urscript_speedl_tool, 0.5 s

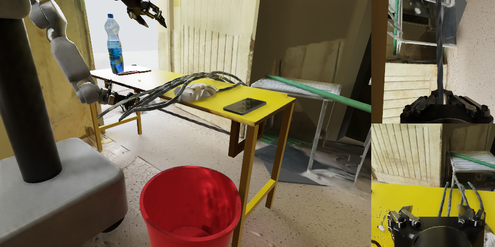R -108 -8 873, 46 55 69, 83 2 -56, 88. L -197 368 1082, 78 36 51, -26 93 -26, 11. Camera 239, 0 40 92, 100 -1 0

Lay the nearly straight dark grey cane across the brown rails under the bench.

speedl(in_tool([0.000, 0.000, 0.000, 0.00, 0.00, 0.00]), a=5) # right
rq_move(0) # right
speedl(in_tool([0.041, 0.017, 0.016, -0.16, -0.01, -0.03]), a=5) # left
rq_move(255) # left
